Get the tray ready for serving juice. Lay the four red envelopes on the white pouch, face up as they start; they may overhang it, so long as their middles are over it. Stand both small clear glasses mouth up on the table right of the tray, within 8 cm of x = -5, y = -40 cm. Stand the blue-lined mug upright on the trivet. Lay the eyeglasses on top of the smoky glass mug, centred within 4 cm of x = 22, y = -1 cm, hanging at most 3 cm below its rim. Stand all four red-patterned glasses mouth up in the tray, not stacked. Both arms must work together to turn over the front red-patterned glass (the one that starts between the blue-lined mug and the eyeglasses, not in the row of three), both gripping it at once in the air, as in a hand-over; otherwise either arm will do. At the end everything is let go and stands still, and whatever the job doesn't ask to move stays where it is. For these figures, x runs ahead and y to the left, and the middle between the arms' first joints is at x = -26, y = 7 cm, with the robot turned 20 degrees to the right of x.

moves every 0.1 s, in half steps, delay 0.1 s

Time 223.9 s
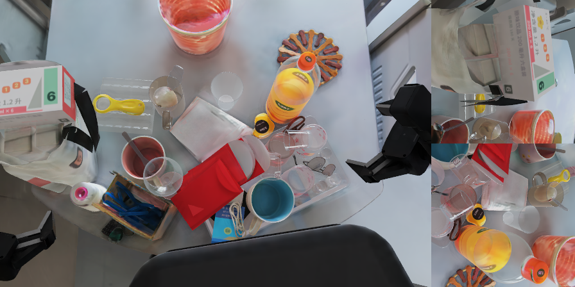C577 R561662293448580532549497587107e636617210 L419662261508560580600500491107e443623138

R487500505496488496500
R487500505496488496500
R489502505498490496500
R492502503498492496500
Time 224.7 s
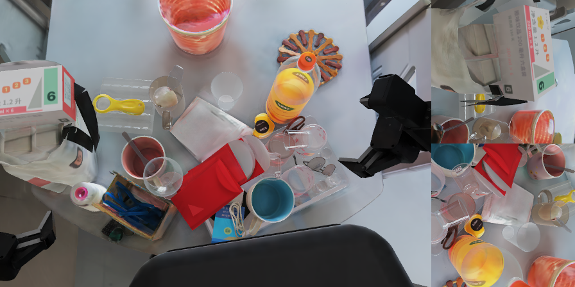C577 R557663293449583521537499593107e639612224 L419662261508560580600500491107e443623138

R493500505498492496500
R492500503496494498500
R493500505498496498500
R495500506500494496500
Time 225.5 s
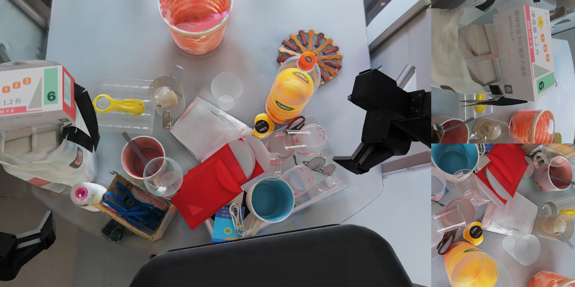C577 R553663294450586514528500596107e640605234 L419662261508560580600500491107e443623138

hold
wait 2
R492504497502494498500
R482510494502490496500
R477514492502488496500
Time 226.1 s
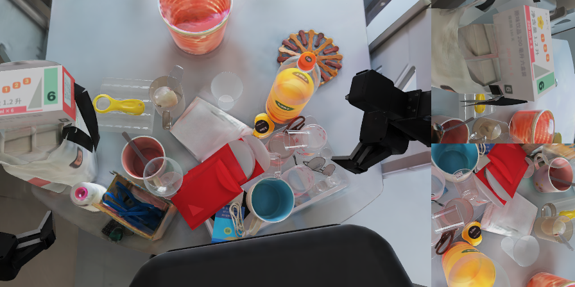C577 R552664294451586514526499597107e640605235 L419662261508560580600500491107e443623138

R475514492504486496500
R473512489504486498500
R471512489504486498500
R473512489504486498500
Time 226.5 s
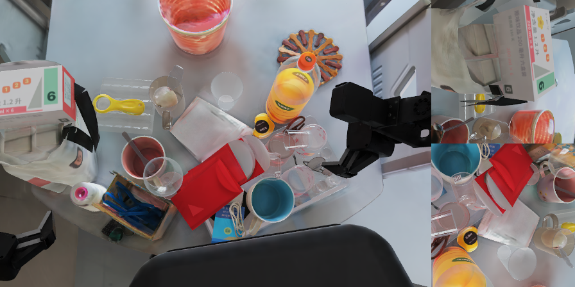C577 R548667293452587512517496598107e638606239 L419662261508560580600500491107e443623138

R473512487502488498500
R473514487502488498500
R471514489504486498500
R471514489504486498500
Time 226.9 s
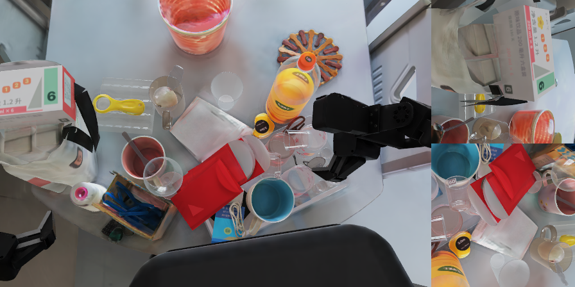C577 R544670291453588510508493599107e636610242 L419662261508560580600500491107e443623138

R471512487502486498500
R475510488502488498500
R475510490502488498500
R475512490502488496500
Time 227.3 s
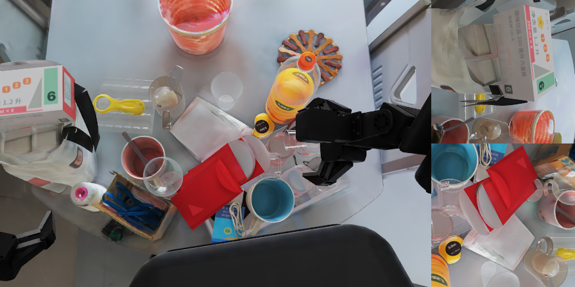C577 R539672289454588508499491600107e633614245 L419662261508560580600500491107e443623138

R473514489504488496500
R473514489504486498500
R473514487502486498500
R479512492502490498500
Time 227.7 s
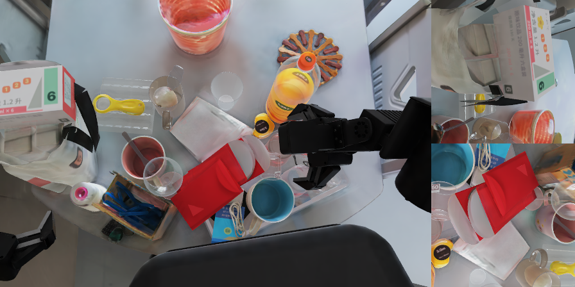C577 R534675287455589506490488599107e630617249 L419662261508560580600500491107e443623138

R477512490502488498500
R475514490502488496500
R473516489502488496500
R473514489504486498500
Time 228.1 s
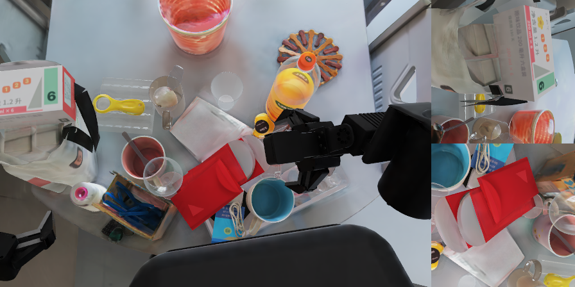C577 R530678286457590505482486597107e627619252 L419662261508560580600500491107e443623138

R475514490504486498500
R479514492502490496500
R479514492502490496500
R477514492502488498500
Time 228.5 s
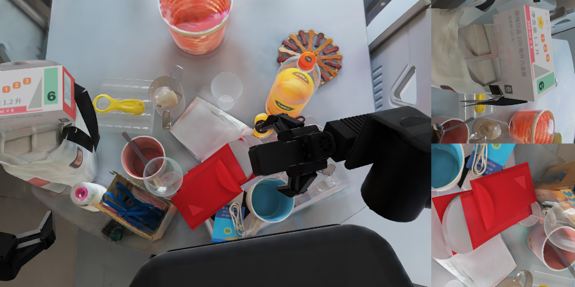C577 R525681284458591503474484595107e623621255 L419662261508560580600500491107e443623138

R475514490502486498500
R475514490504486496500
R473514489504486496500
R479512490502488498500
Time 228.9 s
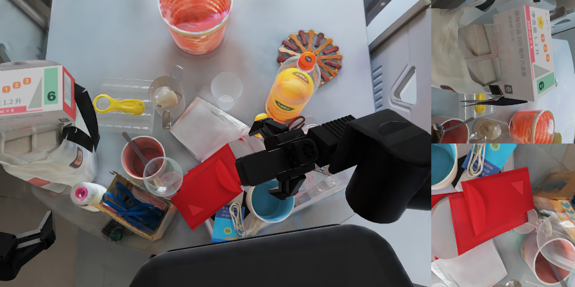C577 R521684282460592502465483592107e620623259 L419662261508560580600500491107e443623138

R479514492502490498500
R477516492502488496500
R473516489502486496500
R475514492504486496500
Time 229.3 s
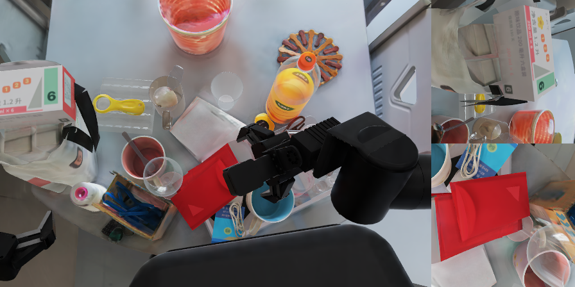C577 R516687281462592500457482589107e615625262 L419662261508560580600500491107e443623138

R477512492504488496500
R479512490502490498500
R486508495502494498500
R490506495502494498500
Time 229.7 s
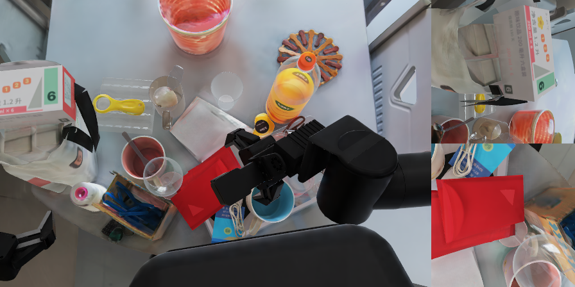C577 R512689279463593500450481585107e611626265 L419662261508560580600500491107e443623138

R486508495502492498500
R484510495502492498500
R486508495502492498500
R488506495500494498500
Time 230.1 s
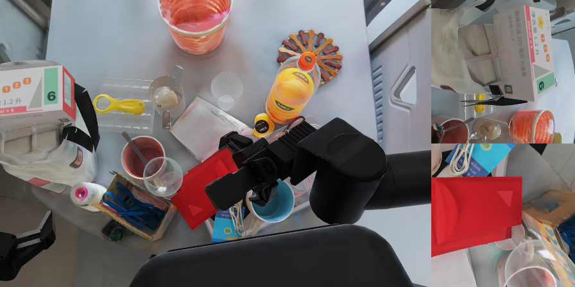C577 R510691278465594500446480582107e609627267 L419662261508560580600500491107e443623138

R488506495500494498500
R488506497502494498500
R490506497
R490506495502496500500
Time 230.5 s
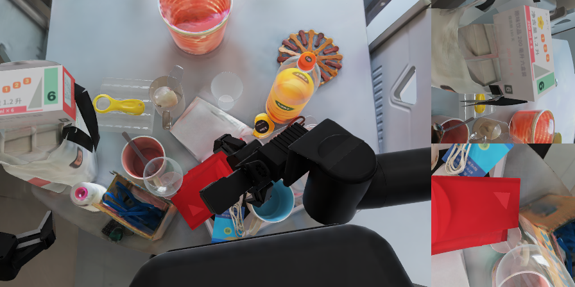C577 R508692278466594499443480580107e606627268 L419662261508560580600500491107e443623138

R490506495502494500500
R490504497502494498500
R494502499
R494502497
